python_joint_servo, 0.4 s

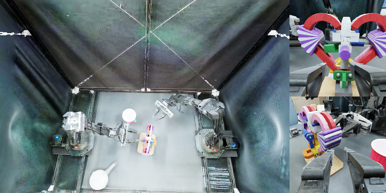R joints -49 23 22 -96 -89 45, 129 -60 171, -72 69 -9, 70 72 -1, 16. L joints 10 12 60 16 -73 -4, 16 42 133, -10 -99 -3, -100 10 0, 38. Camera -219 16 1240, 44 -1 -90, 1 -100 1
right.servo_j([-0.857, 0.404, 0.383, -1.680, -1.562, 0.779])
right.gripper.move(0.016)
left.servo_j([0.170, 0.212, 1.056, 0.275, -1.272, -0.063])
left.gripper.move(0.038)

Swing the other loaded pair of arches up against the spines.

right.servo_j([-0.957, 0.387, 0.360, -1.753, -1.639, 0.805])
right.gripper.move(0.061)
left.servo_j([0.211, 0.089, 1.184, 0.349, -1.293, -0.075])
left.gripper.move(0.061)
